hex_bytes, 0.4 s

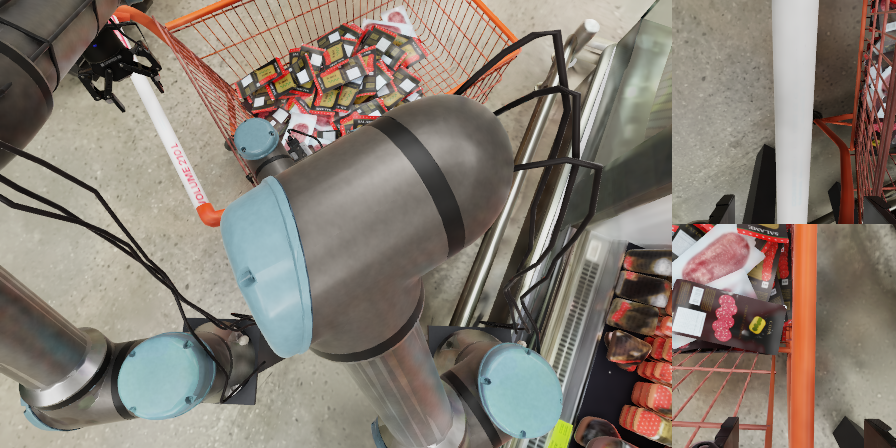R -158 871 309, 2 100 0, 56 -1 -83, 87. L -459 688 472, 18 93 -32, 87 0 49, 88. Camera 1616, -4 97 26, 100 5 0

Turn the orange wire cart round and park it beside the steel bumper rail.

8217F97F47FA80581D7608E1820A198017F3800500
